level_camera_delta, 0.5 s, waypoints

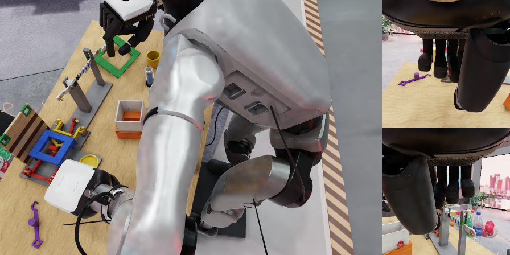R -192 537 526, -34 84 -42, -57 -54 -62, 23, tips 6 98 210, -10 164 199, -14 79 131, -32 79 122, -51 87 115. L -222 611 200, 13 85 50, 89 13 -45, 40, tips -55 -89 194, -71 -178 185, -50 -79 119, -66 -78 108, -83 -83 96. Camera 879, 0 87 49, 100 0 0

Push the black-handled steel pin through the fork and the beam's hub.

R500500500500500500506t500500500i500500500 L540532450483505496509t500500500i500500500m500500500
